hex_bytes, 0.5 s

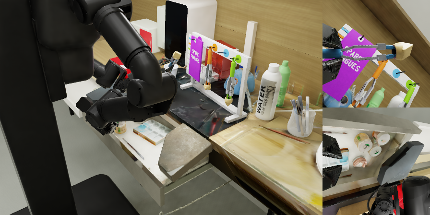R -195 726 1109, 11 49 87, 62 -71 32, 13. L 43 568 1326, 91 -38 19, 42 76 -49, 18. Camera 737, -1 52 85, 100 1 0

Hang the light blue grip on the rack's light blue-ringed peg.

7EF79A7E18018248A9DEE81780A8297E381F89EFFF
